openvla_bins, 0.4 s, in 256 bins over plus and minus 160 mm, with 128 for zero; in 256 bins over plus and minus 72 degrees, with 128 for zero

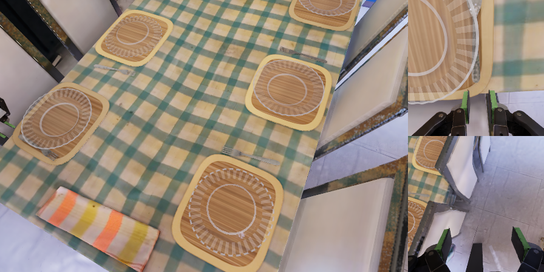R 465 46 244, 8 -4 100, 99 8 -8, 88. L -610 -20 728, 6 44 90, -47 80 -37, 30. Camera 665, -5 -44 -90

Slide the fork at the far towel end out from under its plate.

128 128 128 128 128 128 255 124 129 143 128 129 129 89
